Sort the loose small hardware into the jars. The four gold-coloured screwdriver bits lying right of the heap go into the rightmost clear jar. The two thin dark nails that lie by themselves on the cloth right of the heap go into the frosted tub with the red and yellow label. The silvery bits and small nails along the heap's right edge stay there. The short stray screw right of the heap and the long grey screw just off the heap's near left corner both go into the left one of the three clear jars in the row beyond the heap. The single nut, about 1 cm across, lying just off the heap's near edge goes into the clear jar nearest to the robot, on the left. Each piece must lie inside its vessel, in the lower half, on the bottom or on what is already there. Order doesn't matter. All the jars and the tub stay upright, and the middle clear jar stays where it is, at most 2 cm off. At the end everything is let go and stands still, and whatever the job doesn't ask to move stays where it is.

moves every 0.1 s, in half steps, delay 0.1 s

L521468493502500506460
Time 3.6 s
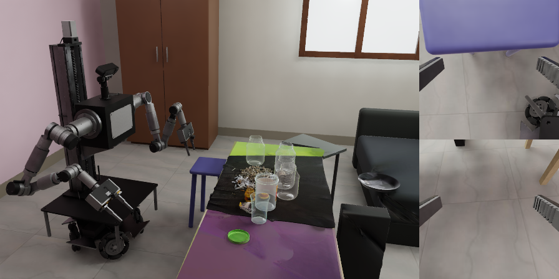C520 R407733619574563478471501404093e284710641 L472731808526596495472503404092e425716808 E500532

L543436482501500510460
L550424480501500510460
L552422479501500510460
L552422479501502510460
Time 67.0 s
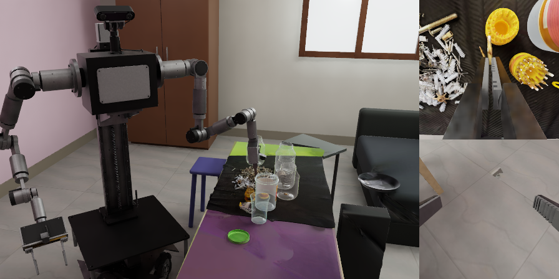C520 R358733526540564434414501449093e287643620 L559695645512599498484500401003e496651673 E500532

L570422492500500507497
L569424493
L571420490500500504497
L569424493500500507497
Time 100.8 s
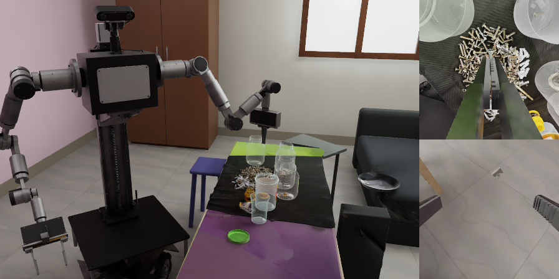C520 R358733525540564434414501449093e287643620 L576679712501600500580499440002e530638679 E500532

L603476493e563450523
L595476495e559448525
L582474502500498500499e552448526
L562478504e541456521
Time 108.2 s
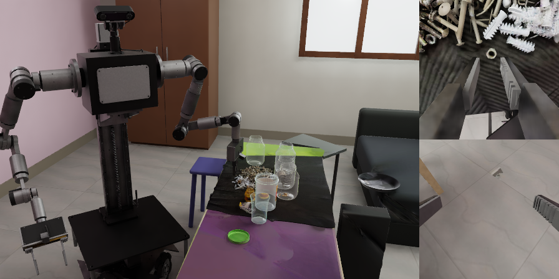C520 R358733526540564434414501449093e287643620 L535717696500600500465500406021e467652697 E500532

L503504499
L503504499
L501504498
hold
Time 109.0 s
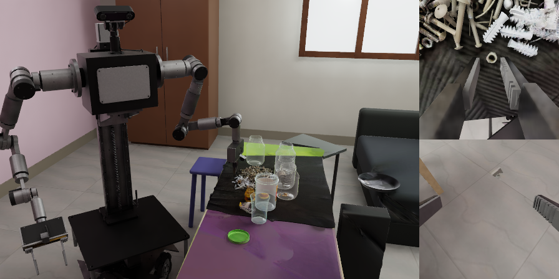C520 R358733526540564434414501449093e287643620 L536718696501600500465500406021e467652697 E500532

L500504500
hold
hold
hold
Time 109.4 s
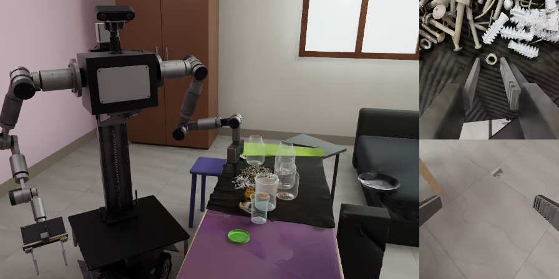C520 R358733526540564434414501449093e287643620 L536719696501600500465500406021e467652697 E500532

hold
L501500498500500500479
L500500500500500500479
L502500501501500498489
L500500500500500500491
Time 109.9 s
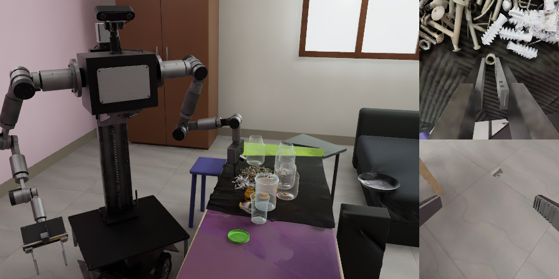C520 R358733526540564434414501449093e287643620 L536719696501600500465500406010e467652697 E500532

L500500500500500500491
L501500498500500500491
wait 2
L500478500
L499454502
L511432518
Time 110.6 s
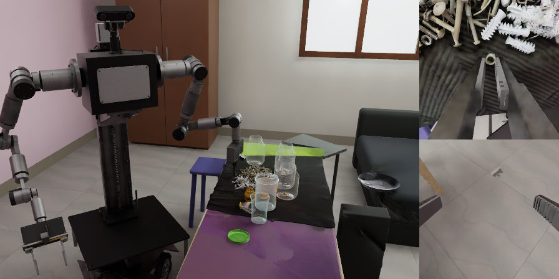C520 R358733526540564434414501449093e287643620 L535716696500600500464500407010e469652697 E500532

L523414532
L533416547
L541418556
L544420560
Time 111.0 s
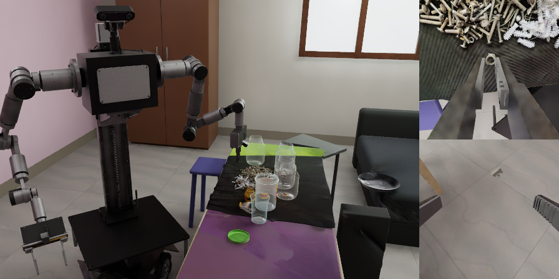C520 R358733526540564434414501449093e287643620 L541699704500600500465500406010e480653702 E500532

L546420561
L546418561
L544420560
L544420560
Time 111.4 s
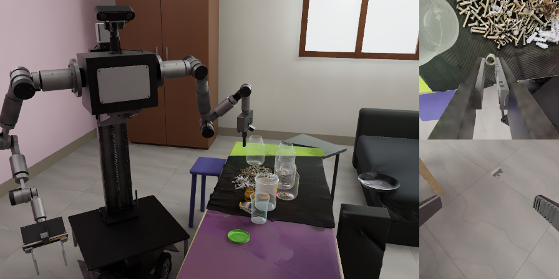C520 R358733526540564434414501449093e287643620 L551679719500600500465500407010e501648712 E500532

L544418560
L542418559
L543418562
L534436550e548448553
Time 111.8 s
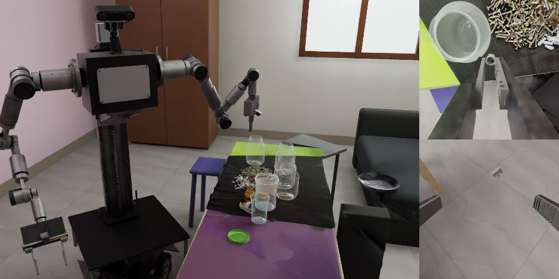C520 R358733525540564434414501449093e287643620 L559664730500600500464500407010e517640720 E500532

L527450537e529456547
L514472520
L502494504
hold
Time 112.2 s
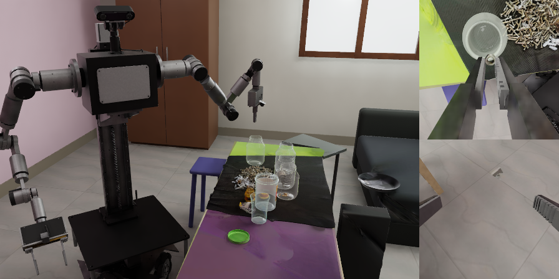C520 R358733525540564434414501449093e287643620 L564656737501600500464500407010e523632728 E500532

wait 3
L504510500e495504497
L513540501497498498491e482516492
L521578500494496499491e466530483
L521610503e457538475
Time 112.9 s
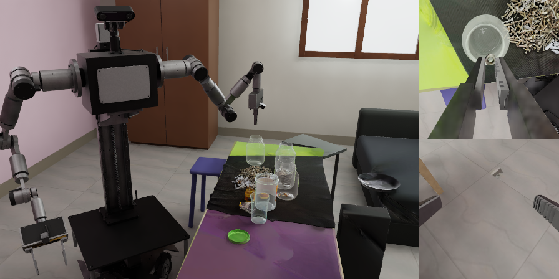C520 R358733525540564434414501449093e287643620 L566662737502600498465499406010e520635726 E500532

L518630506e449542468
L507636504e447540464
L495628504504502500491e449536464
L491604504504504500491e460526470
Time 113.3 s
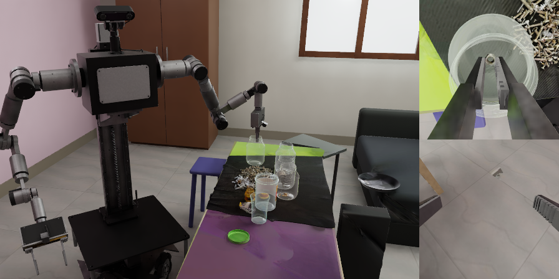C520 R358733525540564434414501449093e287643620 L569689738502600498466499406010e511643720 E500532

L491564499e476514481
L494524499e491504492
hold
hold
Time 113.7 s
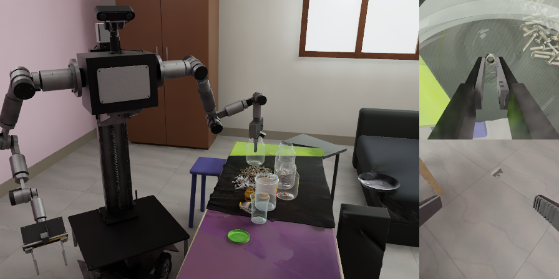C520 R358733525540564434414501449093e287643620 L567701739501600499465500406010e505646716 E500532

hold
hold
L500500500502500501514
L500500500502500501514
L500500500500500500509
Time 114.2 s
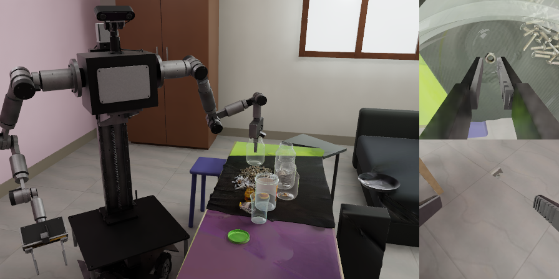C520 R358733525540564434414501449093e287643620 L567701739501600500465500407019e505646716 E500532

hold
hold
hold
L500476500
L500452500
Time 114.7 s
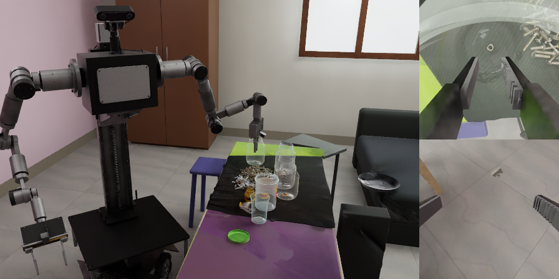C520 R358733525540564434414501449093e287643620 L567699738500600500464500407023e507646717 E500532

L503424499
L500402500
L486396492
L471400483
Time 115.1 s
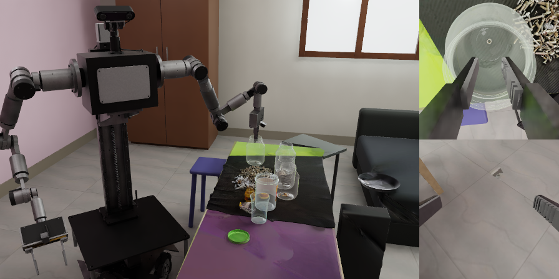C520 R358733525540564434414501449093e287643620 L566683738500600500464500407023e512643718 E500532

L465424480
L464450479
L479476488
L497494498
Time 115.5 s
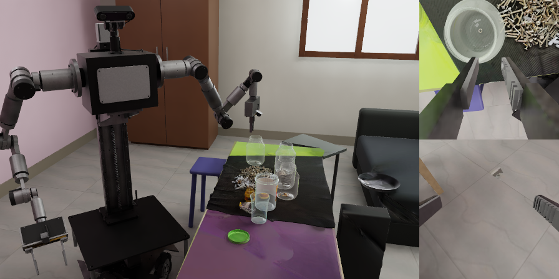C520 R358733525540564434414501449093e287643620 L559668734500600500464500407023e516641718 E500532

hold
hold
hold
hold
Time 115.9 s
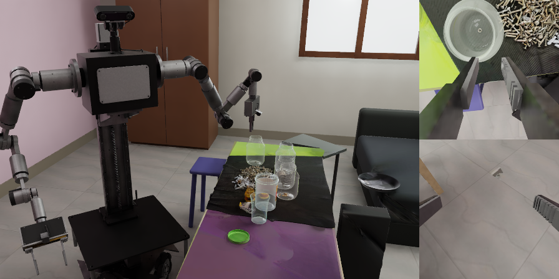C520 R358733525540564434414501449093e287643620 L559668734501600500464501407023e517641718 E500532

hold
hold
hold
hold
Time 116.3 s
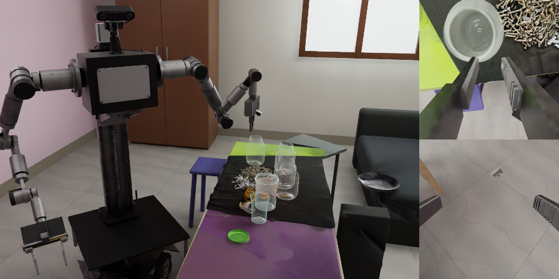C520 R358733525540564434414501449093e287643620 L559668734501600500464501407023e517641718 E500532

hold
hold
hold
hold
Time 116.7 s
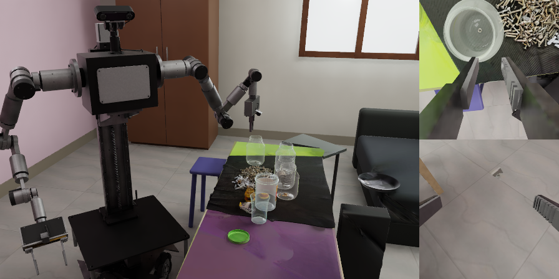C520 R358733525540564434414501449093e287643620 L559668734501600500464501407023e517641718 E500532

done
